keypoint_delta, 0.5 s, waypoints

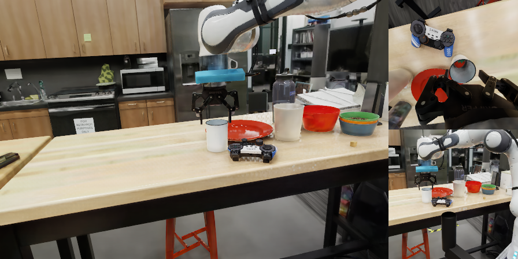R 57 215 789, 0 100 -1, -100 0 0, 88. Camera 305, -2 28 96, 100 6 0

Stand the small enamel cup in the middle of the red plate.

R503511497497500501506501501
